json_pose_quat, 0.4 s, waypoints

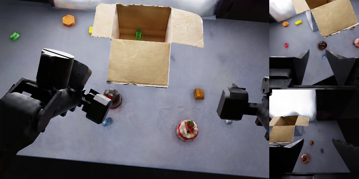R 352 -247 286, 78 1 -63, 0 -100 -2, 85. L 357 149 188, 52 -17 -84, -39 -92 -6, 46. Camera 148 -1 747, 37 3 -93, 9 -100 0
{"right": {"position": [0.352, -0.247, 0.286], "rotation": [0.010, -0.902, 0.007, -0.431], "gripper": 0.085}, "left": {"position": [0.357, 0.149, 0.188], "rotation": [0.028, 0.937, -0.201, 0.284], "gripper": 0.046}}

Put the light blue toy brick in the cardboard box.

{"right": {"rotation": [0.010, -0.903, 0.007, -0.430], "gripper": 0.086}, "left": {"position": [0.304, 0.122, 0.056], "rotation": [0.090, 0.883, -0.418, 0.193]}}
